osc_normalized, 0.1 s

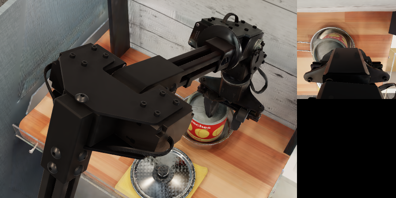R 357 -15 64, 0 0 -100, 5 -100 0, 31. Camera 2 -137 628, 45 33 -83, 59 -80 0

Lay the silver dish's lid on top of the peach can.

[-0.023, 0.003, 0.058, 0.000, 0.011, 0.000, -0.42]
